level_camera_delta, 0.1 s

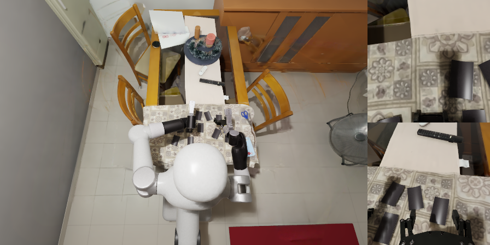R 284 1151 407, -12 66 74, 99 3 13, 69. L 60 1256 410, 1 95 31, 100 0 -6, 48. Camera 1278, 1 95 31, 100 -1 0

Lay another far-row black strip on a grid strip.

R506517507475499494500 L499500500500500500512
